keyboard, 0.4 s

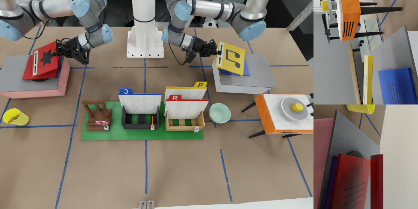R -501 596 556, -93 33 -14, -30 -93 -19, 6. L 364 594 593, 96 20 -20, -16 97 20, 6. Camera 801, 4 91 42, 100 -4 0

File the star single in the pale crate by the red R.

R> d5 r82 s15 i11 q9 l25 x6 L> a20 r102 s26 i16 e17 j16 x6
